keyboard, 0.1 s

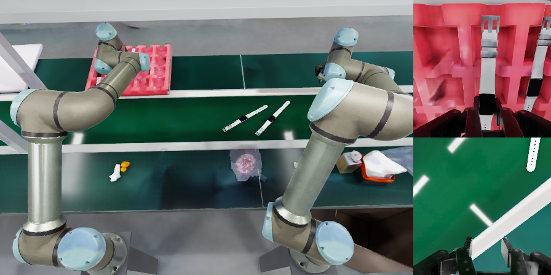R 559 903 830, 17 97 18, -73 0 68, 45. L -419 938 990, -1 94 35, -100 0 -2, 23. Camera 1026, -1 86 51, 100 1 0

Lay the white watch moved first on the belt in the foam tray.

R> x1 L> d2 x23
